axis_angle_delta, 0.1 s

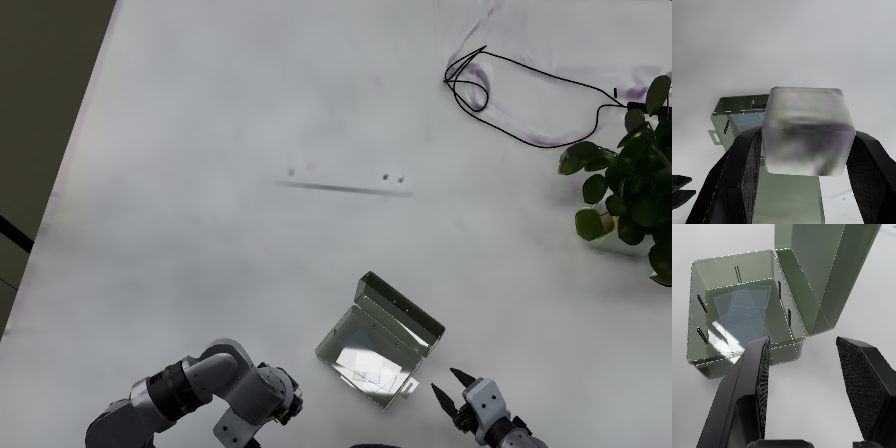R 232 -121 115, 67 62 -41, 67 -74 -2, 36. L 177 132 192, 16 -12 -98, 63 78 1, 43. Camera 60 55 1057, 42 3 -91, 9 -100 2

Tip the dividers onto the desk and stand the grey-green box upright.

right position: -0.8 4.2 -1.4; rotation: -0.30 0.15 0.94 6.3; gripper: 3.6
left position: 0.0 0.0 0.0; rotation: 0.59 0.67 -0.44 0.1; gripper: 2.7
